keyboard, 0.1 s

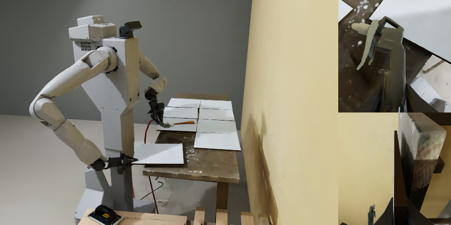R -190 855 1521, 99 -1 11, 0 100 1, 10. L -62 747 1856, 32 77 -55, -86 -1 -50, 29. Camera 877, 0 34 94, 100 0 0

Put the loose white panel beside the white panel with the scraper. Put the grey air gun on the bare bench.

R> d2 w14 e1 x10 L> x29
